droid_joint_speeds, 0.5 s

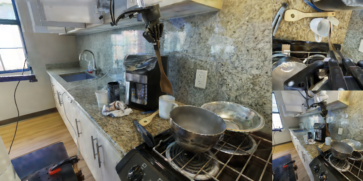R joints -8 -6 10 -114 5 130 78, 619 42 413, 38 8 -92, 91 17 38, 8. Camera 138 -416 427, 58 75 -32, 78 -62 -1

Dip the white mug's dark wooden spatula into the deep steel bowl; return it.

[0.00, 0.29, 0.04, 0.13, -0.12, 0.01, 0.08, 1.00]
